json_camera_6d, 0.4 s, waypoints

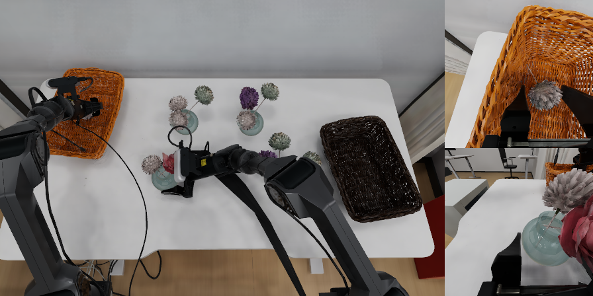R -162 85 928, -89 26 38, -8 -90 43, 80. L -427 -124 999, -8 -15 99, 99 -15 6, 69. Camera 907, 1 -43 -90
{"right": {"position": [-0.162, 0.085, 0.928], "rotation": [-0.455, -0.349, -0.819, -0.081, -0.900, 0.428], "gripper": 0.080}, "left": {"position": [-0.427, -0.124, 0.999], "rotation": [-0.142, -0.977, -0.160, 0.986, -0.153, 0.059], "gripper": 0.069}}

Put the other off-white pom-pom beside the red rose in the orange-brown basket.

{"right": {"position": [-0.162, 0.085, 0.928], "rotation": [-0.456, -0.347, -0.820, -0.083, -0.900, 0.427], "gripper": 0.069}, "left": {"position": [-0.398, -0.115, 0.923], "rotation": [-0.259, -0.950, -0.173, 0.964, -0.266, 0.023], "gripper": 0.070}}
